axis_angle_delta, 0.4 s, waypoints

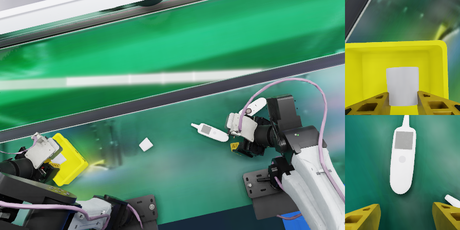R 141 -142 46, 30 54 -79, 88 -48 0, 51. L 175 389 85, 20 -35 -92, -83 -55 2, 25. Camera -4 7 877, 29 2 -96, -21 -97 -9

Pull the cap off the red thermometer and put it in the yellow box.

right position: 0.2 0.8 0.8; rotation: 0.83 -0.35 0.44 4.1; gripper: 5.2
left position: 0.0 0.0 0.0; gripper: 0.0
